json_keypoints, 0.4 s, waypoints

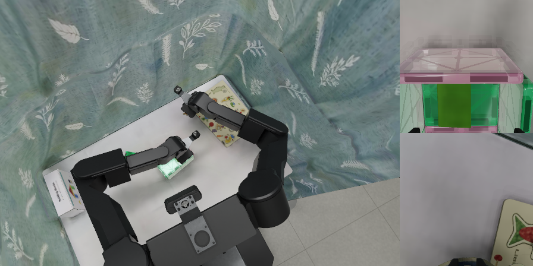R 496 -187 114, 37 18 -91, 45 -90 0, 9. L 320 -75 101, 4 -15 -99, -97 -22 0, 50. Camera 35 -16 1291, 26 -13 -96, -45 -89 0
{"right": {"points": [452.1, -208.3, 223.9, 489.8, -173.4, 114.5, 502.9, -199.7, 114.5]}, "left": {"points": [315.6, -56.6, 219.9, 285.9, -82.9, 101.4, 353.8, -67.3, 101.4]}}

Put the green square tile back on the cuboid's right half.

{"right": {"points": [443.5, -201.0, 225.0, 480.5, -168.0, 115.1, 491.3, -188.2, 115.1]}, "left": {"points": [328.2, -3.5, 244.1, 285.9, -52.6, 126.6, 397.1, -7.7, 129.1]}}
